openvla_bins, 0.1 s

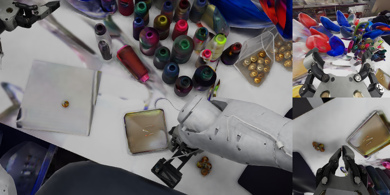R 88 131 977, -14 34 93, -77 -63 11, 2. L -231 -235 757, 58 -72 38, 81 58 -14, 120. Camera 1025, 0 -18 -98

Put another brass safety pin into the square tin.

122 126 124 129 132 136 0 128 128 128 128 128 128 255
